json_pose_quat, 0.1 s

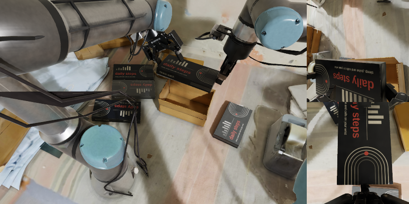R 415 202 244, -6 14 -99, 97 26 -2, 1. L 366 373 249, 14 -59 -79, -23 76 -61, 88. Camera -117 -1 702, 49 47 -73, 69 -72 0
{"right": {"position": [0.415, 0.202, 0.244], "rotation": [0.069, -0.608, -0.790, -0.038], "gripper": 0.001}, "left": {"position": [0.366, 0.373, 0.249], "rotation": [0.030, -0.131, 0.938, -0.321], "gripper": 0.088}}

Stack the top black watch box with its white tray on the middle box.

{"right": {"position": [0.432, 0.195, 0.245], "rotation": [0.071, -0.570, -0.818, -0.035], "gripper": 0.000}, "left": {"position": [0.368, 0.356, 0.252], "rotation": [0.049, -0.171, 0.929, -0.326], "gripper": 0.087}}
